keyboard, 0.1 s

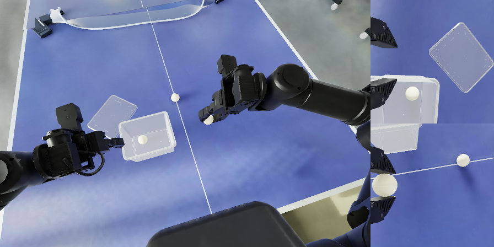R 87 594 299, -26 96 12, 96 25 9, 39. L -259 594 187, -4 96 27, 94 -5 33, 54. Camera 747, 0 91 42, 100 0 0

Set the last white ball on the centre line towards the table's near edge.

R> d14 f2 w3 e1 l1 x4 L> d15 r1 w4 e1 x1
